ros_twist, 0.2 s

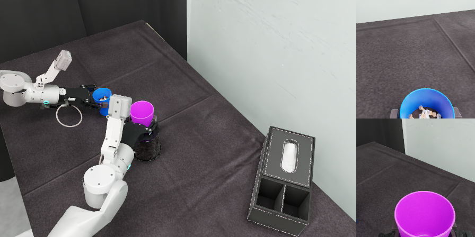R 503 24 154, 68 69 -24, 71 -70 -1, 57. L 455 243 66, 89 -15 -43, -17 -99 0, 64. Camera 311 -484 773, 33 56 -76, 86 -51 0

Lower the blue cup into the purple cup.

right_twist: {linear: {x: 0.001, y: 0.002, z: -0.036}, angular: {x: -0.01, y: 0.00, z: -0.02}}
right_gripper: {position: 0.040}
left_twist: {linear: {x: -0.002, y: -0.001, z: -0.002}, angular: {x: 0.01, y: -0.04, z: 0.00}}
left_gripper: {position: 0.044}
